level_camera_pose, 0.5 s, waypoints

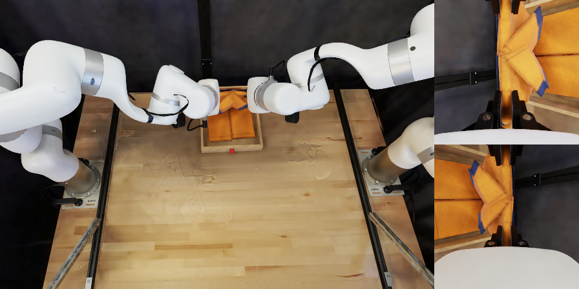R 108 780 564, -21 76 61, -3 -63 77, 12. L -10 783 560, 15 76 63, 4 63 -78, 12. Camera 964, 0 90 43, 100 0 0
R527695391479576561497437577012 L497696390515576563504563422012

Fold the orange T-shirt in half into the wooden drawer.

R527701386479571567497431572000 L498701385514572568503569427000
